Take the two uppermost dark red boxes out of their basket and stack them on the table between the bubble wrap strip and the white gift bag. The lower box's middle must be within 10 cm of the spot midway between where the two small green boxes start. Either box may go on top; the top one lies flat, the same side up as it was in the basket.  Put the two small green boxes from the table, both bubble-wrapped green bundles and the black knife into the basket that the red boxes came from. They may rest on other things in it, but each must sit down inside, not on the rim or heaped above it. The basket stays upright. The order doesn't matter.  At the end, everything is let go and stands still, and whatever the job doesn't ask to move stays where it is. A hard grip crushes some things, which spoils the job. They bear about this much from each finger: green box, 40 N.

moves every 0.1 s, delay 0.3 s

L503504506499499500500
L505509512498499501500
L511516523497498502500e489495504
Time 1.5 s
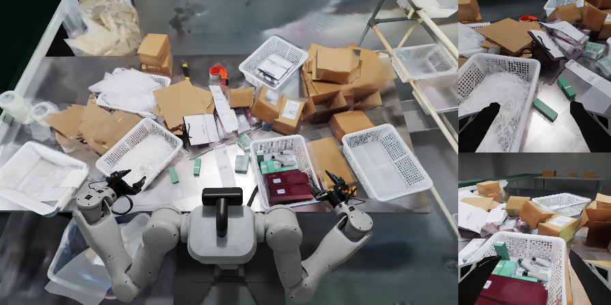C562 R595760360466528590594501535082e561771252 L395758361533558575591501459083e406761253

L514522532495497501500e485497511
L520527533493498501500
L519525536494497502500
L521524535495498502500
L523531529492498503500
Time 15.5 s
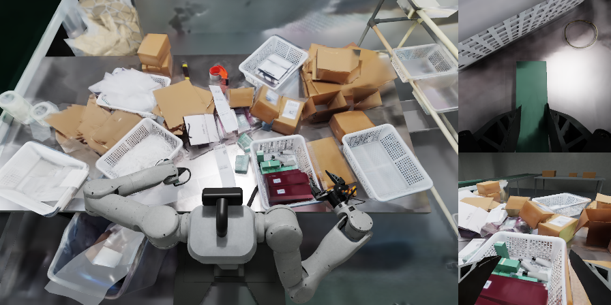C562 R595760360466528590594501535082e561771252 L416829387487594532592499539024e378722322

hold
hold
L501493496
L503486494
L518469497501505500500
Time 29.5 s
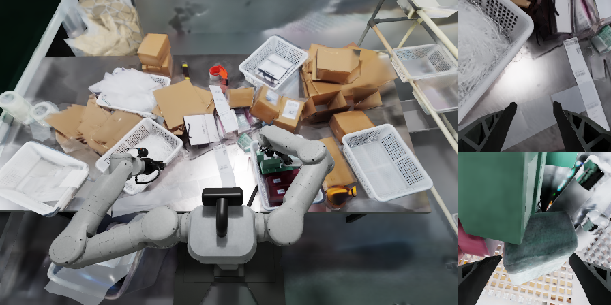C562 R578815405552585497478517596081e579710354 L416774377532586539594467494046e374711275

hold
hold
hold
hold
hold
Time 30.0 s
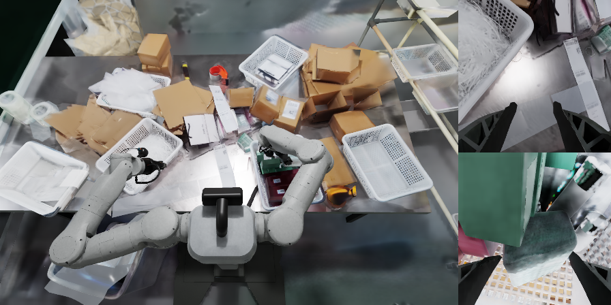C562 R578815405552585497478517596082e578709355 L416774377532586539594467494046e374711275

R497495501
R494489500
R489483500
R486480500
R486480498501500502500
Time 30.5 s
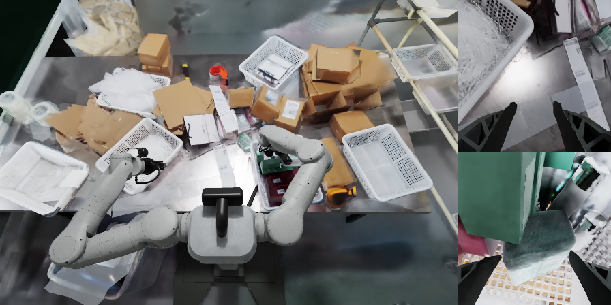C562 R577813405553585497478517596082e577708355 L416774377532586539594467494046e374711275

R489482495e499480497
R494484478500502508500e519477484
R499484464501503513500
R503485449501507521495
R501485441501508527495
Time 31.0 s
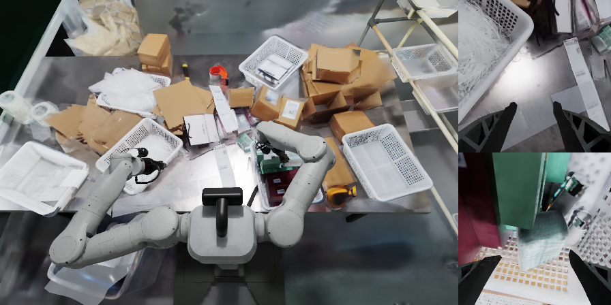C562 R572804403549587497478516596082e580702351 L416774377532586539594467494046e374711275

R501485440502509529491
R500485440502509530493
R501486443502508527491
R500486446503508524494
R498490460503505517500
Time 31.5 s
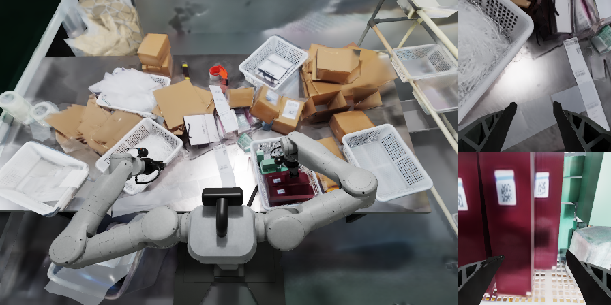C562 R573796375508600495487506599073e606704318 L416774377532586539594467494046e374711275

R498493475503503511500e491519456
R500501485500501504500e497496480
R502509494
R500507498
R500503498
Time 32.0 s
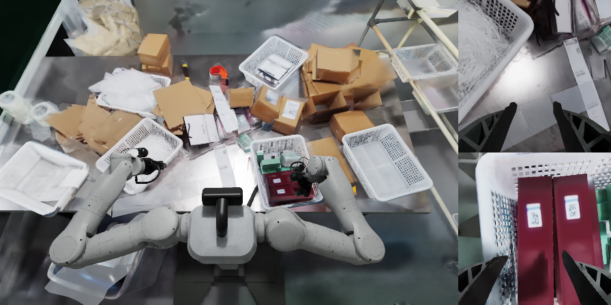C562 R574792353476597499496500600067e611729279 L416774377532586539594467494046e374711275

hold
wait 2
R506503500
R512505502
R525509504500500500500
R535512505500499500500e502486500
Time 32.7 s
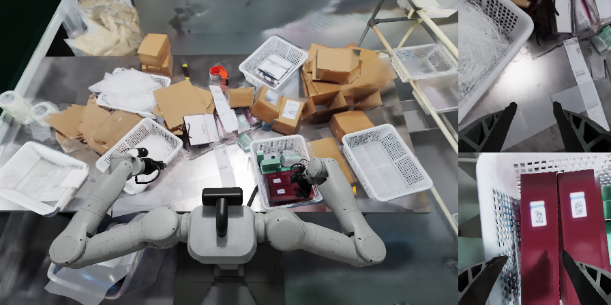C562 R574794353476597499496500600067e611728277 L416774377532586539594467494046e374711275

R532513504e503483502
R525513502
R513514501
R504515500
R493513498
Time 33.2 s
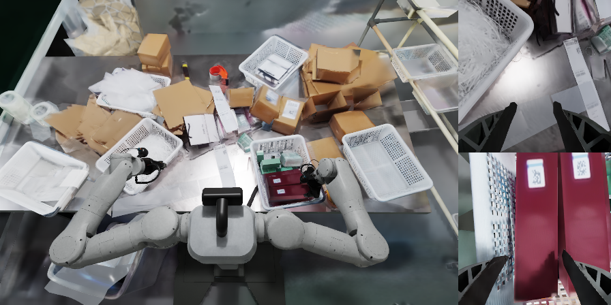C562 R587799355476597499494500600067e611724278 L416774377532586539594467494046e374711275

R485511498e502490506
R475509498e503489508
R470508496
R474505497
R480504497
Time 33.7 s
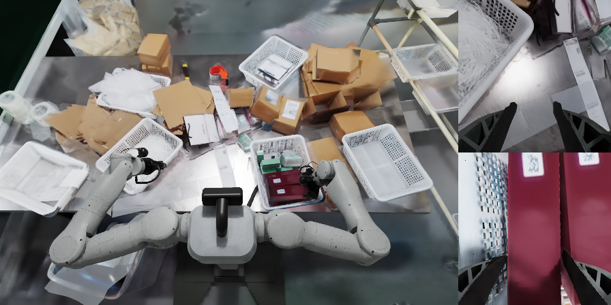C562 R585806355476597499495500600067e612722280 L416774377532586539594467494046e374711275

R489502498500499501470
R495500499500499501470
R499500499500499500484
R499500499500500500485
R499500499500500500485
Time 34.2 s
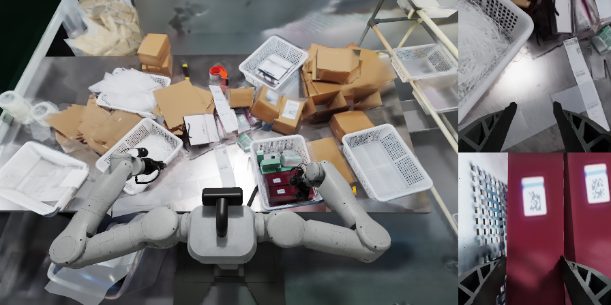C562 R575808354476597499494500600053e612721282 L416774377532586539594467494046e374711275

R499500499500500500485
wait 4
R500493500
R499486499
R499478502
R499474503
R500472504
R500472504
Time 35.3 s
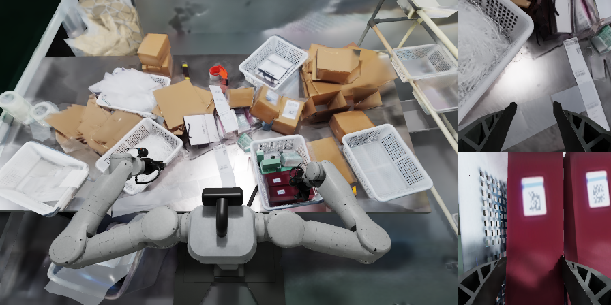C562 R575804353476597498494501600053e612721281 L416774377532586539594467494046e374711275

R499472504e500492499
R498472504e501490501
R485480506
R472485512
R455491517501497500490
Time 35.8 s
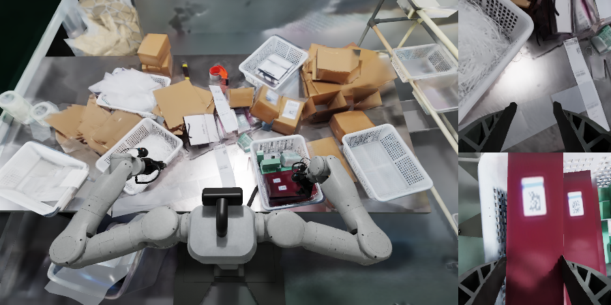C562 R575789353476597498494500600053e612720282 L416774377532586539594467494046e374711275

R444494522501497500490
R438498521500496500490
R439500522500497500490
R441502520500497500490
R445503520500497499490e480503560
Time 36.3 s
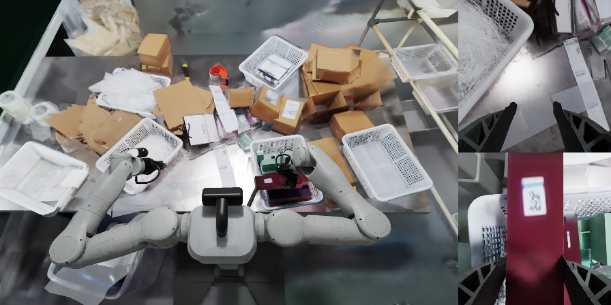C562 R554785362476597498493500600053e613716297 L416774377532586539594467494046e374711275

R447502519500497500490e476508556
R447502519500497501490
R451502519
R452501518501498500490
R454501517
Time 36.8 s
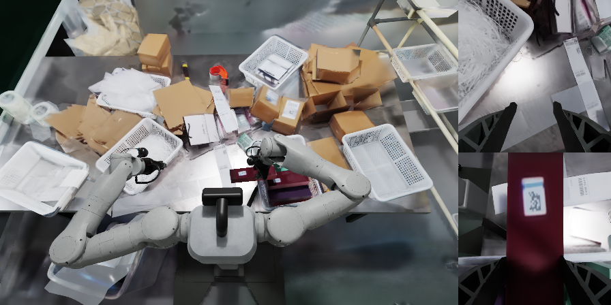C562 R524787372476597497489500599053e604715328 L416774377532586539594467494046e374711275

R454501518500498501490
R448501520
R442502522500498500490
R437505523500497500490
R437508524500498501490
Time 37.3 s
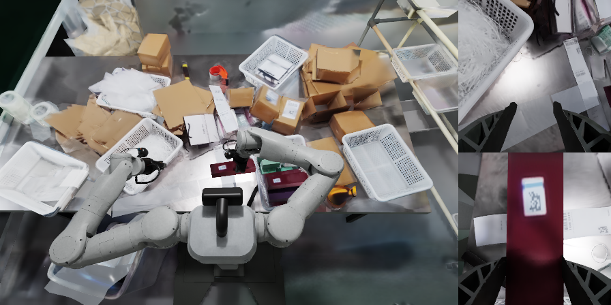C562 R499788381476597496485500599053e586717349 L416774377532586539594467494046e374711275

R438516522500498501490
R440523520
R447536515500499500490
R454545512
R467548507500499499490
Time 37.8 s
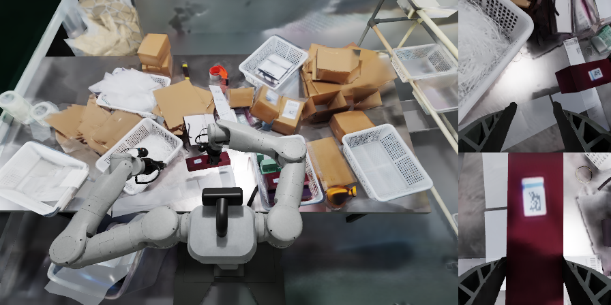C562 R467794392476597495480500598053e556721363 L416774377532586539594467494046e374711275

R477546503
R487536502
R492527499
R496515501
R498509500
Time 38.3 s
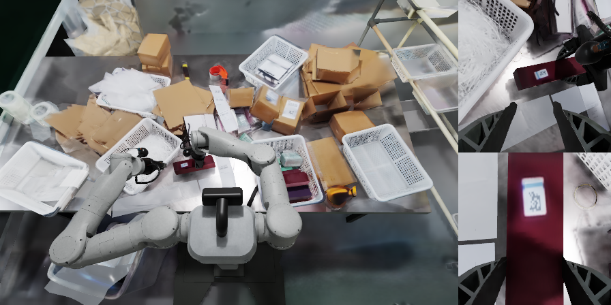C562 R448816396476597495478500598053e532732362 L416774377532586539594467494046e374711275

R499503501500500500515
R499501500500500500515
R499499501500500500510
hold
hold
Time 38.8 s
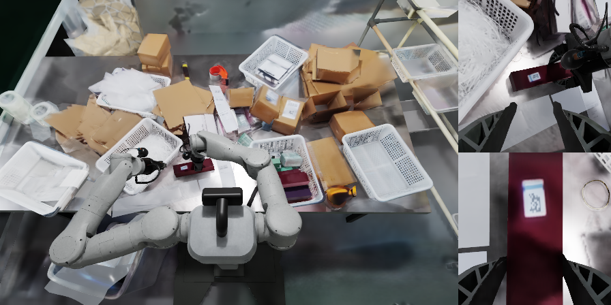C562 R447822396477597495478500598060e528736360 L416774377532586539594467494046e374711275

hold
R500492500
R500484500
R503477500
R507474500
R525477496
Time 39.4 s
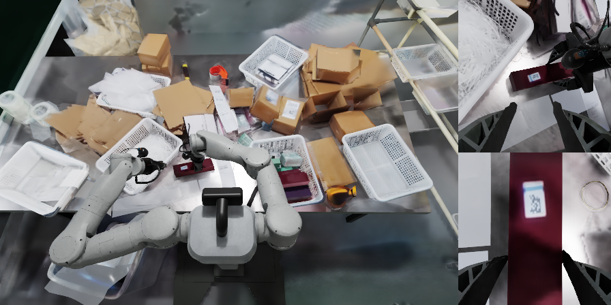C562 R447820396477597495478500598066e529735361 L416774377532586539594467494046e374711275

R540482492
R554484490
R560482487
R563483487500501501500
R562483486
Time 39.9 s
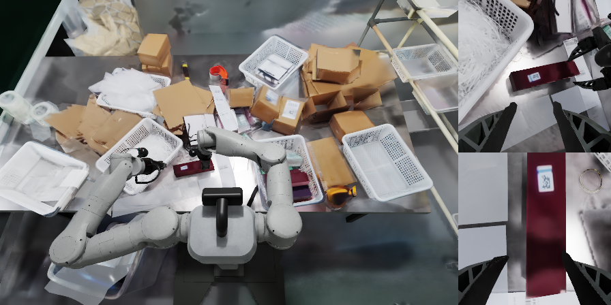C562 R460810394477597495479500598066e545729362 L416774377532586539594467494046e374711275

R563484486
R564484486501501500500
R564485486
R563485486
R564485487500501500505e546494455
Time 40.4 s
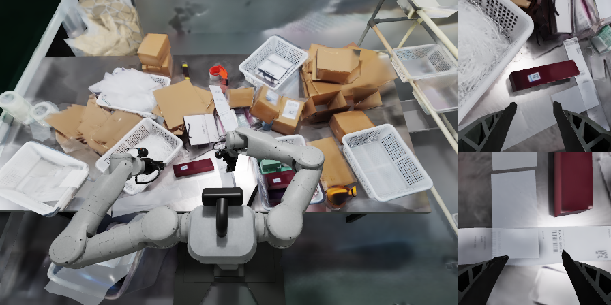C562 R494802387476597495480500598066e578723353 L416774377532586539594467494046e374711275

R565486487500502500505e541496451
R563486487
R563485488
R564486488500502500500
R565487488
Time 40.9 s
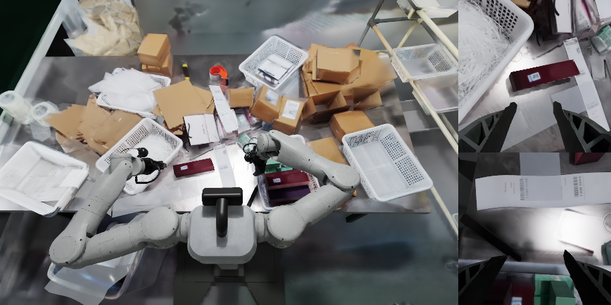C562 R528794379476597495482500598070e602718331 L416774377532586539594467494046e374711275

R564491488
R564494490501503500500
R550503492
R537510495
R519516496
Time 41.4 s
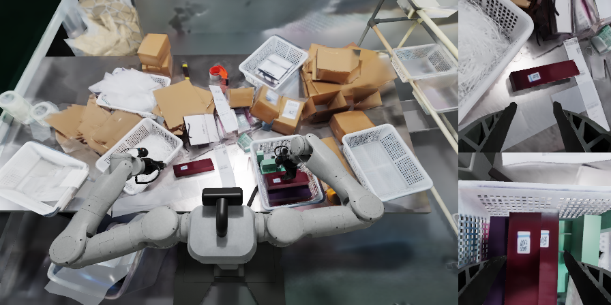C562 R561788372476597495482500598070e612716306 L416774377532586539594467494046e374711275

R507518498
R501512498
R501504499
hold
hold
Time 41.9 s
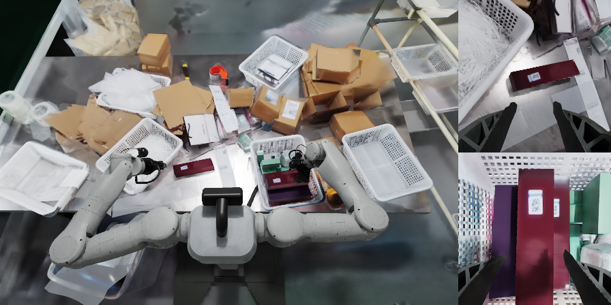C562 R574794370476597497485499599070e613716298 L416774377532586539594467494046e374711275

hold
R499507500
R497513500
R495519499
R495522499
R495523497
R496521497
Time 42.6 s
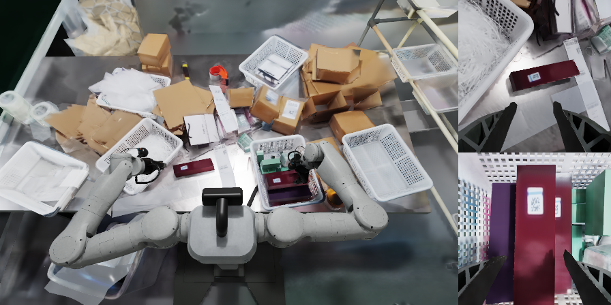C562 R573798371476597497485499599070e613717299 L416774377532586539594467494046e374711275

R497515498
R498510498
R499505499499500499466
R500502499499500499466
R500501500500500500480
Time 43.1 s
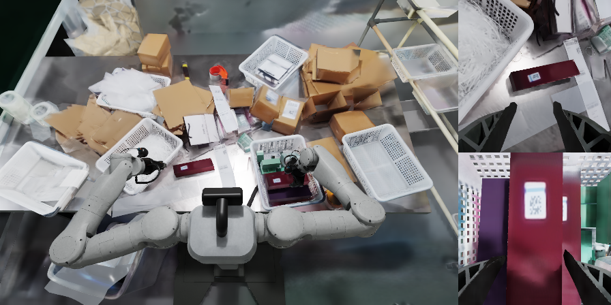C562 R571807370476597497485499599070e613717302 L416774377532586539594467494046e374711275

R501500500500500500485
R501500500500500500485
R501501500500500500485
R499494501
R498487502
R497477503
R497472504
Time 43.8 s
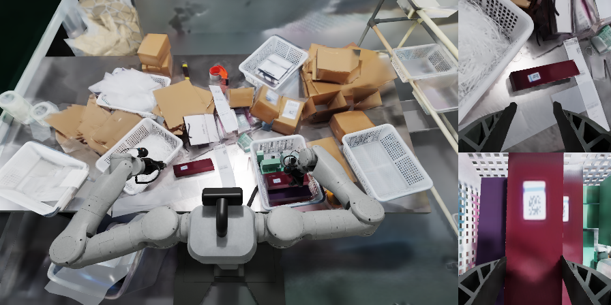C562 R571808370476597496484500599053e613718302 L416774377532586539594467494046e374711275

R498467504
R498463503
R486467506
R474473508
R457481510
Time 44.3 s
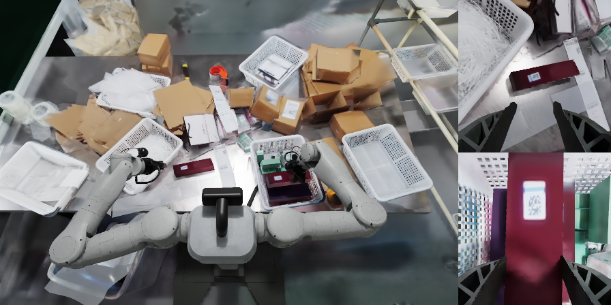C562 R570796370477597495485502599053e613717302 L416774377532586539594467494046e374711275

R448487512
R440493512
R437496513501497500490
R436499511501497500490
R438501511e475510547
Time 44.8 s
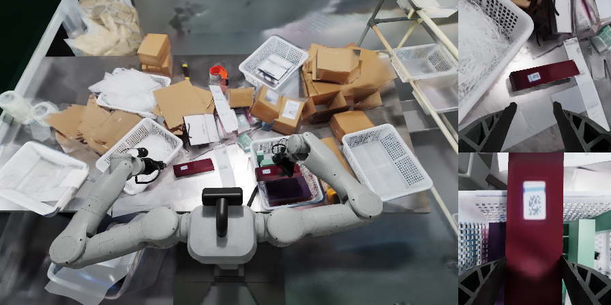C562 R552786375476597496486501599053e610716312 L416774377532586539594467494046e374711275

R442501511500498501490e472511544
R443501510
R447501510500498500490
R448501510
R449501510
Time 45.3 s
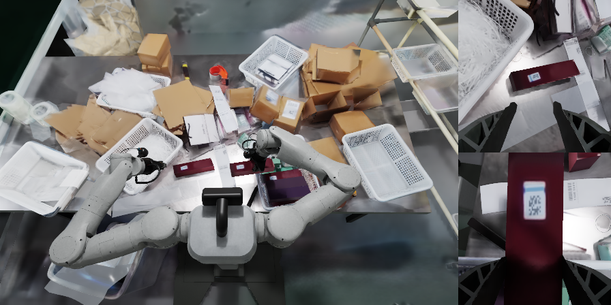C562 R521787381477597496483500599053e599718336 L416774377532586539594467494046e374711275

R451500510
R444501511500498501490
R437501513
R434503512
R433505513
